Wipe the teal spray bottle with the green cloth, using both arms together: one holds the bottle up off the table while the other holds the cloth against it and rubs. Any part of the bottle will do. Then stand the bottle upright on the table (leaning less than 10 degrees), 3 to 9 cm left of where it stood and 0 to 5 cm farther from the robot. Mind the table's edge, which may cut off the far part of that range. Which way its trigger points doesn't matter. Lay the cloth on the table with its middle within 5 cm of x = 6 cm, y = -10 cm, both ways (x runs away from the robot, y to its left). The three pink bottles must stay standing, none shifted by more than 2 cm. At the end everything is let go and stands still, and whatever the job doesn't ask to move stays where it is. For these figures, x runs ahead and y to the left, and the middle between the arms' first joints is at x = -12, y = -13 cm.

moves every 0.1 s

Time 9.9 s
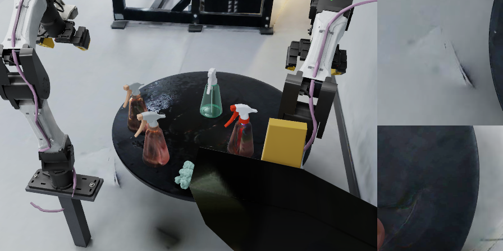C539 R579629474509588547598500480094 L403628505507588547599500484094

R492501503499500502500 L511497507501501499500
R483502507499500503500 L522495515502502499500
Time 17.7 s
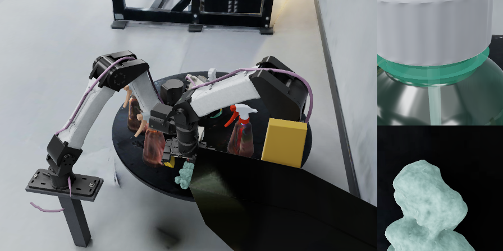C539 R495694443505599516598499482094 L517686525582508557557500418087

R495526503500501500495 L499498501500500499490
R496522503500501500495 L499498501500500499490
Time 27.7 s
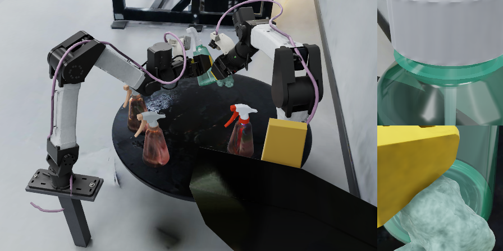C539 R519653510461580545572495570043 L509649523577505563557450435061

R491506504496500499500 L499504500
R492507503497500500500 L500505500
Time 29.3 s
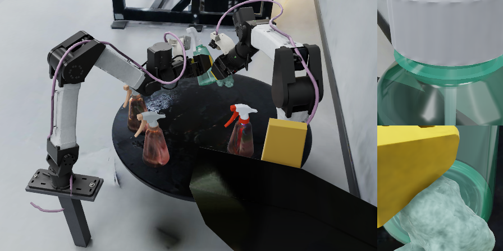C539 R519653510461580546572495570042 L509649523577505563557450435061

R491506504495500499500 L499505501
R492508503496500499500 L500506500498500503500
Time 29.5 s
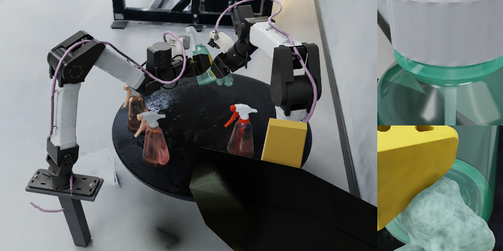C539 R518653511462581545572496570042 L508649524577505564557450435061

R494511500 L501506498498501503500
R496514498 L501506498498501503500
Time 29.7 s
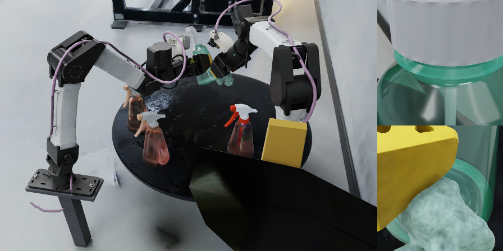C539 R518653511462581544572496570042 L508649524577505564557450435061

R498519495 L501506498499501503500
R501523492 L501506498
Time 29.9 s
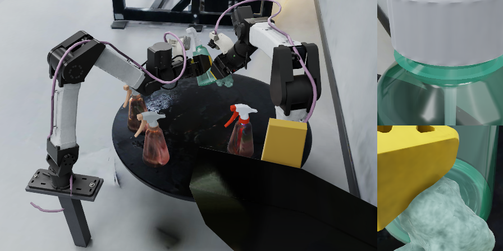C539 R518654510462581544572496570042 L508651523577508563558450436061

R502523491 L501502499
R504519490 L501496499
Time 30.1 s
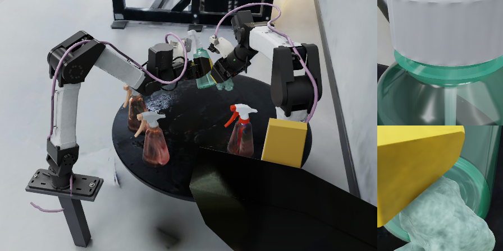C539 R519657509462581544572496570042 L508653523577510563559451436061

R502515491 L500493501502500497500
R501513493 L499492501502499497500
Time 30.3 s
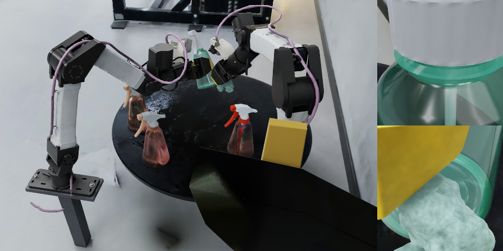C539 R519657509462581544572496570042 L509653523577511562559451436061

R500512494 L499492502502499497500
R500511495 L499492502502499497500
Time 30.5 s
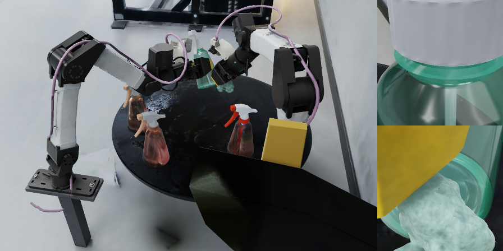C539 R519657509462581544572496570042 L509653523578510562558451435061

R500511495 L499493502502499497500
R500512495 L499494502502499498500
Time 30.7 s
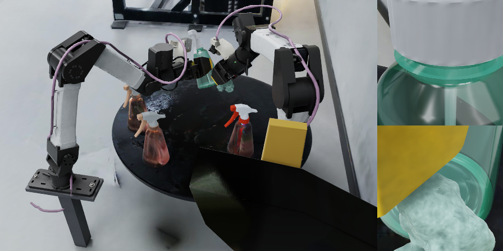C539 R519657509461581545572495570042 L509652523577509562558451435061

R499513494 L499495502
R499513494497500500500 L499496501
